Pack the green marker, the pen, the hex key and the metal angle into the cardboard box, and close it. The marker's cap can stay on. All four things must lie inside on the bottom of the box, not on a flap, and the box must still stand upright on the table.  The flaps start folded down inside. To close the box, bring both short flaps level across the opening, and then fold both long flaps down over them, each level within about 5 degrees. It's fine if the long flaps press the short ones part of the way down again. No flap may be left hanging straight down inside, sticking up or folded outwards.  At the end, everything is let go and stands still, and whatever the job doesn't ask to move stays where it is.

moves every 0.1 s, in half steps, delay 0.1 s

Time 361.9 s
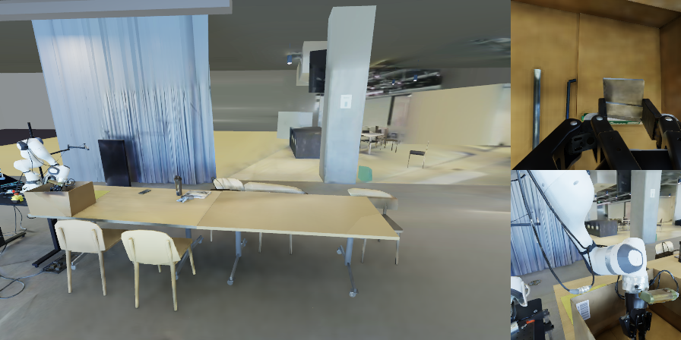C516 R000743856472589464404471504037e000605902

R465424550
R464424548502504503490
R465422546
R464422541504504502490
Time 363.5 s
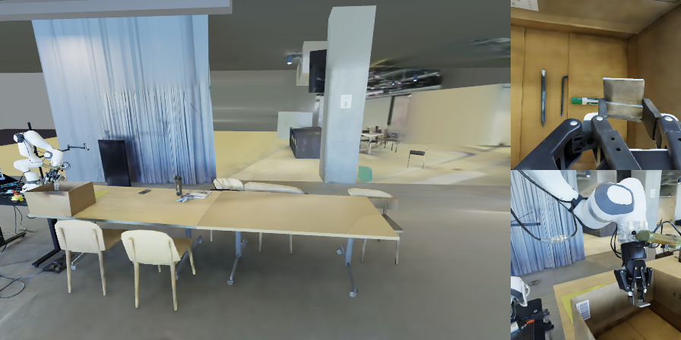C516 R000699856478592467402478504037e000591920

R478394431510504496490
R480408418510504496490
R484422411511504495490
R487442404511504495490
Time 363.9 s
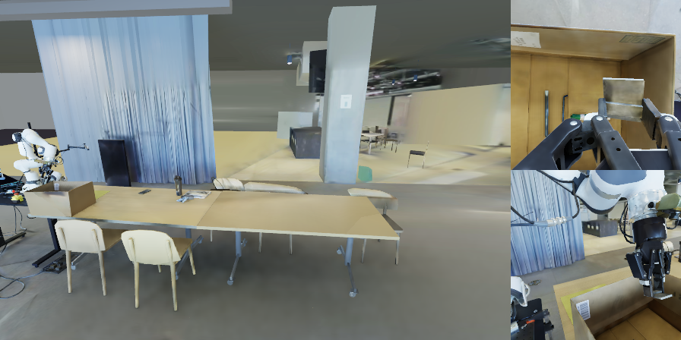C516 R000684840482593467402482504037e000590919

R493458398513504494490
R498482407514504496490
R505498417514504496490
R510508456513504499490
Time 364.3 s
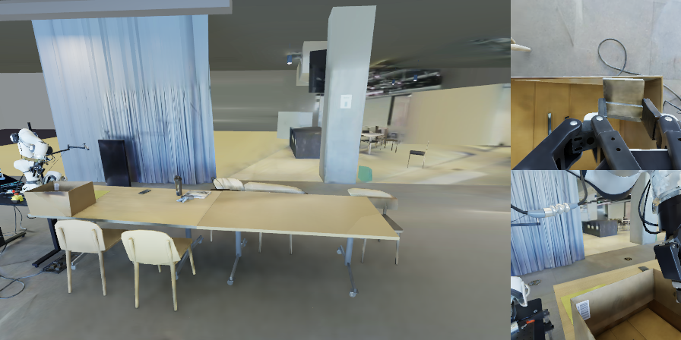C516 R000677822485594469401485505037e000591914

R516508488512502500490
R517506513509502499490
R513502525507502500490
R508498528507502500490
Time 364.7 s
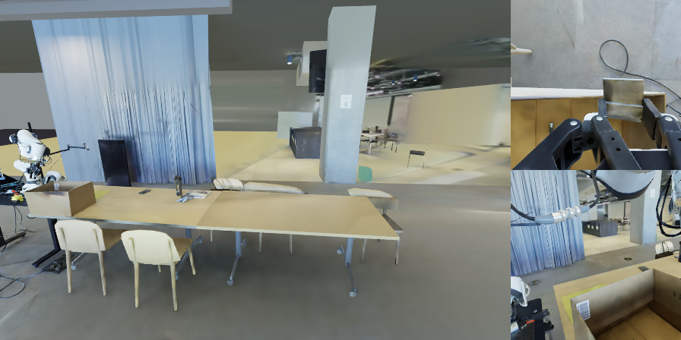C516 R000679817485594470401486505037e000593910

R508498528507502500490
R506498525507502500490
R503498520
R499500510
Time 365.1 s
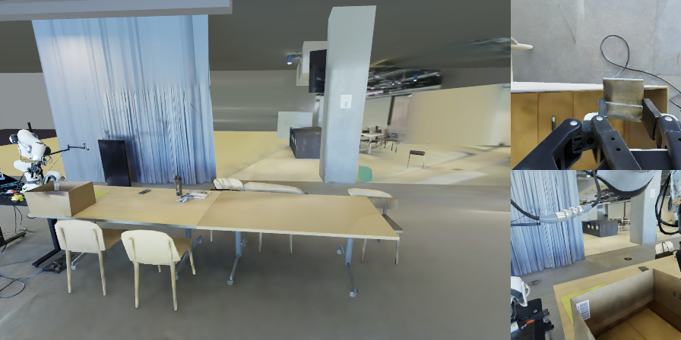C516 R000679820485595473401486505037e000593910

R498500504
hold
hold
hold
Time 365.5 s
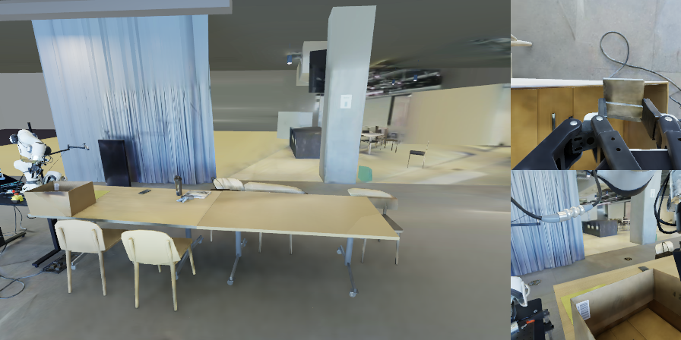C516 R000679821485595474401486505037e000593910

R499552513494496506490
R498606527489494509490
R498656539484490512490
R501686547480490513490
R502696548480490513490
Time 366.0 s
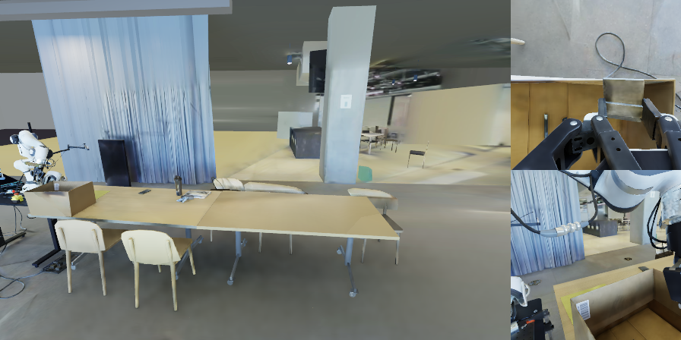C516 R000694825480593470402480502037e000594909

R502692548479490511490
R504686547480488510490
R505682546479488508490
R505682546479488508490
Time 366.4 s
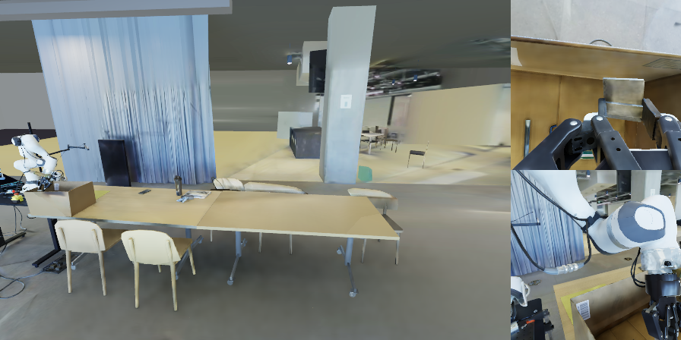C516 R000722833474588461404471499037e000599904

R508684547481488507490
R509682537483490506490
R510680524486490504490
R512660493490492499490
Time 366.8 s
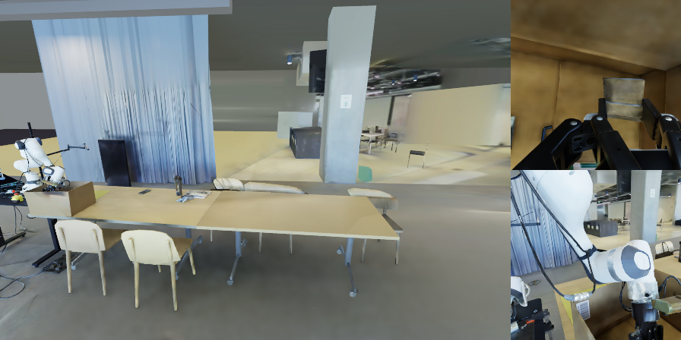C516 R000747839469582452407464498037e000609898

R518642465493494497490
R520604445496496493490
R522576437497496492490
R523546443497496492490
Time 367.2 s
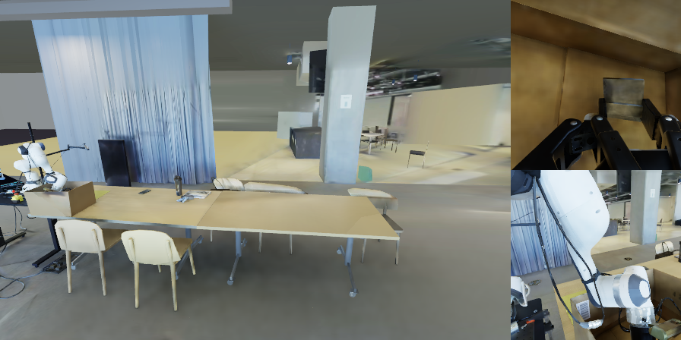C516 R000764834468581450407462497037e000619892

R522526453497496492490
R520514464500496493490
R518508468500494493490
R513508480501494494490
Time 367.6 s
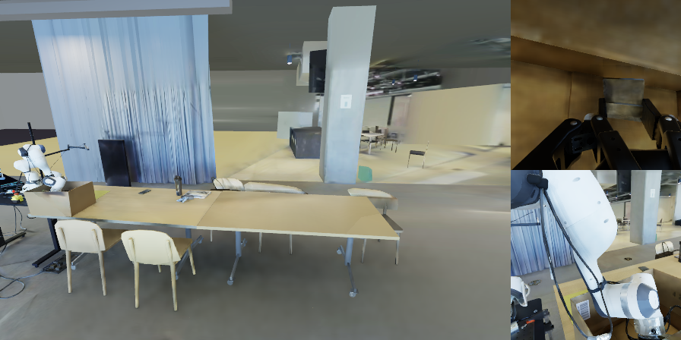C516 R000765827469580449407463499037e000623890

R511512488501494494490
R511514498504492495490
R511514498504492495490
R511514498504492495490
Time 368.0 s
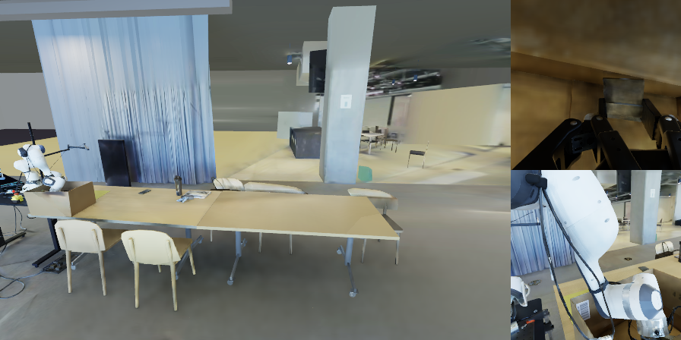C516 R000765826469580449407463499037e000623889

R511514498504494495490
R507514500502494496490
R504510500
R503506501
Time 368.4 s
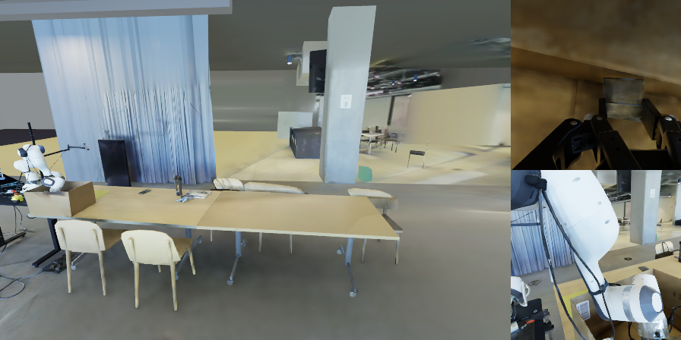C516 R000767825472581449406465496037e000623888

hold
hold
hold
hold
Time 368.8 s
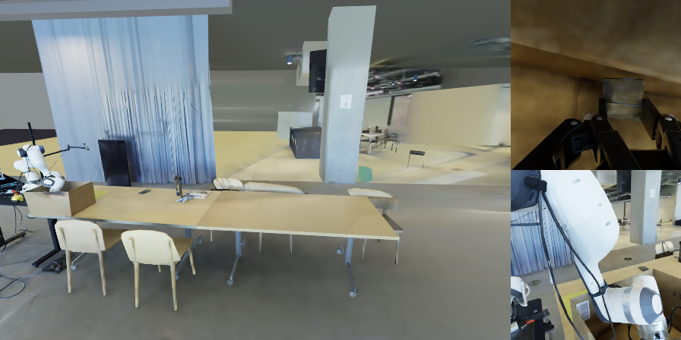C516 R000767825472582449406465495037e000624888

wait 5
R498494501
R497490499
R497486499
R496482498
R496480498
R495476496
R495472496
R494470494
R492468495
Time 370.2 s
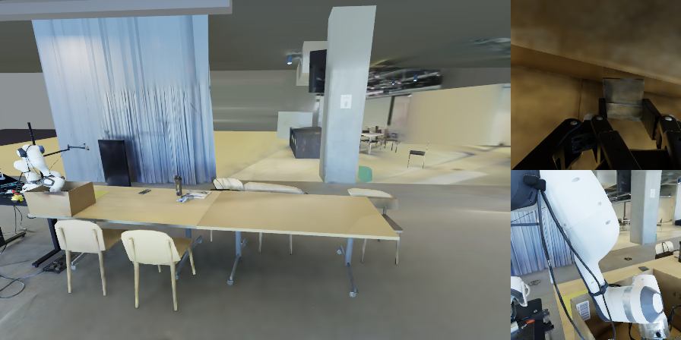C516 R000766825473582449406466496037e000623888

R490466495
R488466496
R486468497
R485470498
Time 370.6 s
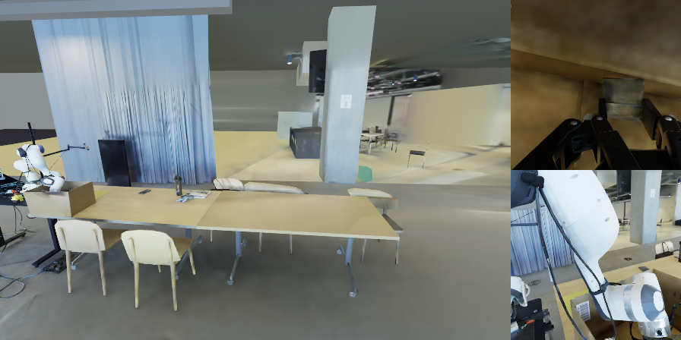C516 R000764825474582449406467496037e000623888

R484474501
R482476502
R482478502
R482478502
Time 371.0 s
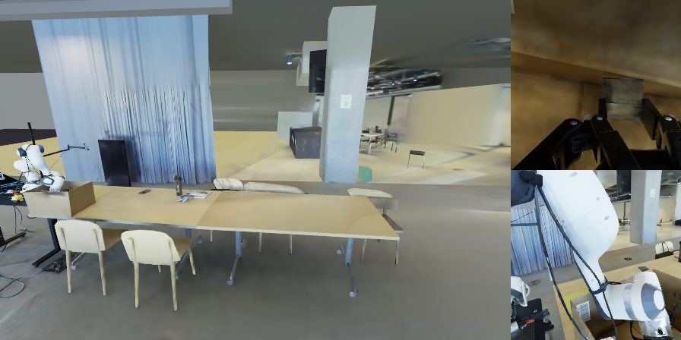C516 R000764824474582449406467496037e000622888

R482480502
R485482502
R488484500
R494486501
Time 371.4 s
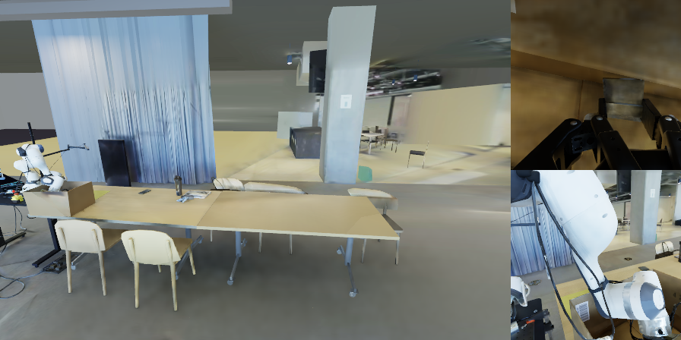C516 R000762825472582450406465496037e000621889

R497490499
R502496499
hold
R503502498
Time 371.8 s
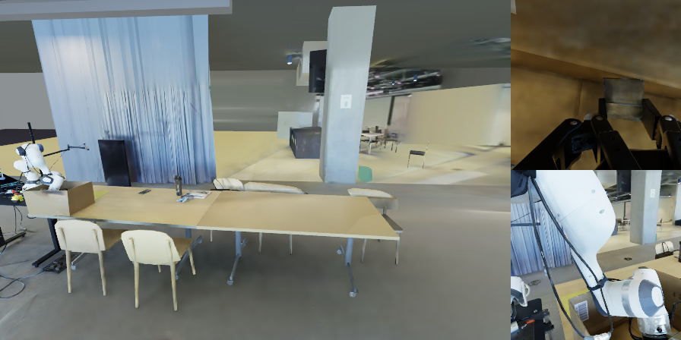C516 R000761825472582450406465496037e000620889

R503504498
R504502507
R504500514499502498490
R505498523
R505498530
R504496540
R505492546
R505494546
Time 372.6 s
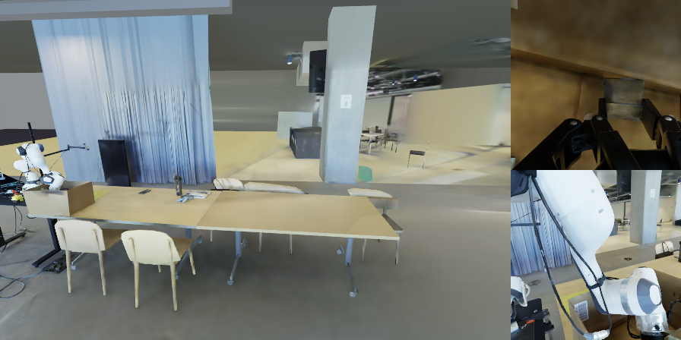C516 R000761828471582450407465495037e000619890

R506494543
R505508530
R506522517
R506528499
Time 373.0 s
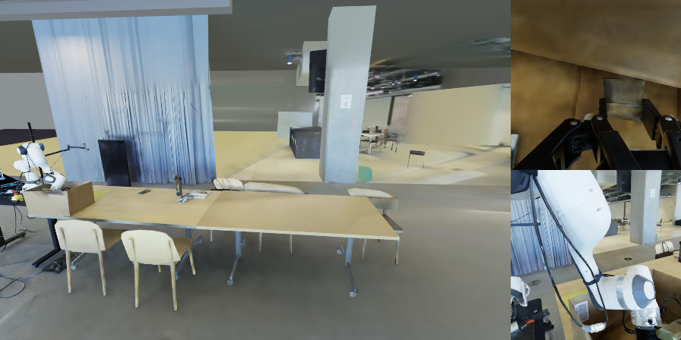C516 R000761833471582450407464495037e000618892

R506534482
R506530468
R510526456
R517518459
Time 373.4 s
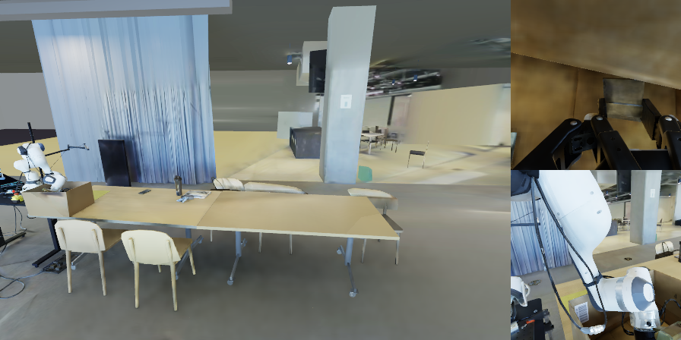C516 R000762831470581450407464497037e000618892

R519510462
R519502474
R519494486
R519496488
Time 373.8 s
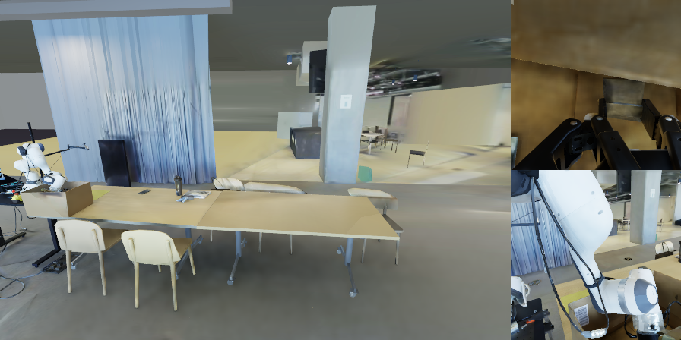C516 R000762829470581450407464498037e000619891

R518496491
R516498492
R516498492
R516500492
R516500492
R515500493
R513502494
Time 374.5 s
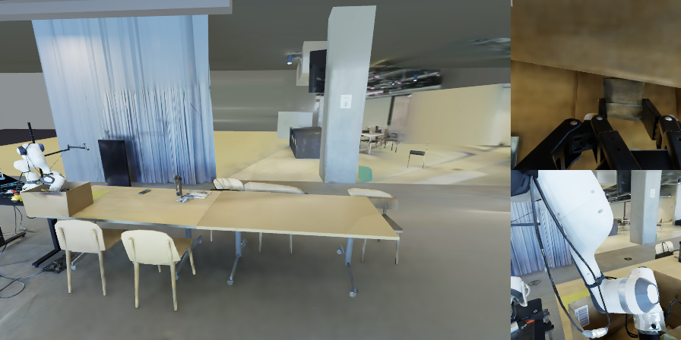C516 R000761828471581450406465498037e000619891

R508504497
R503506498
R501506497
R498506497
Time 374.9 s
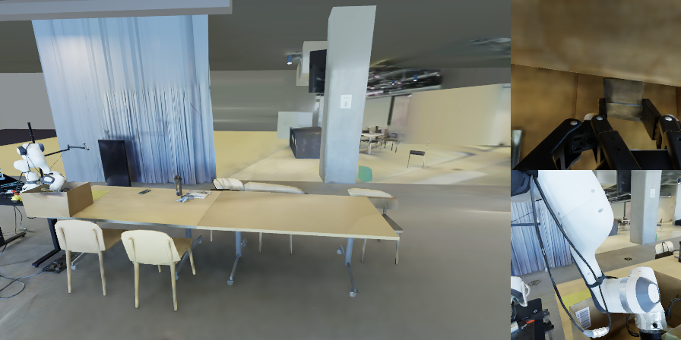C516 R000761828472582450406466497037e000619891

R498506497
R499506498
R500506500
R500506500
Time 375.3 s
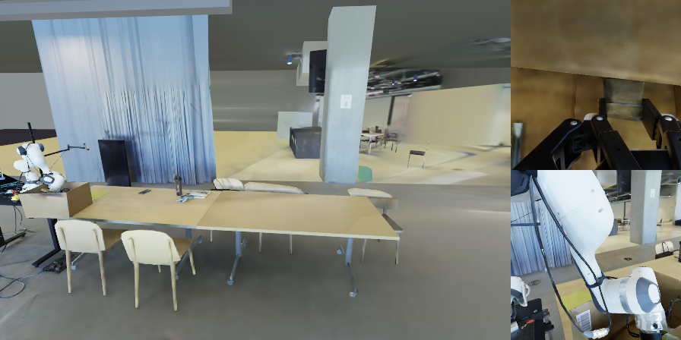C516 R000761828472582449406466497037e000619891

R500506500
R499512503
R500520504
R501526506
R501532509
